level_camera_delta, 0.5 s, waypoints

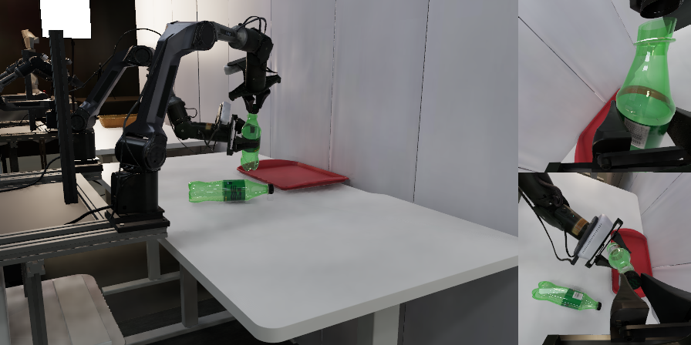R -16 116 1446, -6 79 61, 84 -29 46, 27. L -16 219 1521, 100 10 -1, -6 60 -80, 58. Camera 379, 0 22 98, 100 0 0

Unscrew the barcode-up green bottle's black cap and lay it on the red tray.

R538538511496550515473 L564469582468485492459
